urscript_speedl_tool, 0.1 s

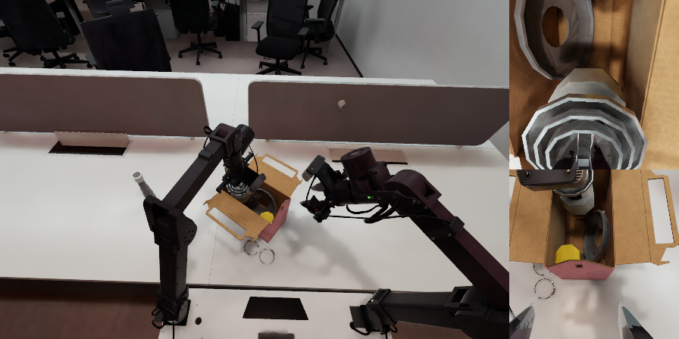R 160 518 337, -53 75 40, 61 0 79, 60. L -47 626 458, 7 99 10, -60 12 -79, 9. Camera 817, 1 77 64, 100 -2 0

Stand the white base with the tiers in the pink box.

speedl(in_tool([0.000, 0.000, 0.000, 0.00, 0.00, 0.00]), a=5) # right
rq_move(81) # right
speedl(in_tool([-0.012, -0.019, 0.111, -0.25, 0.06, -0.04]), a=5) # left
rq_move(255) # left
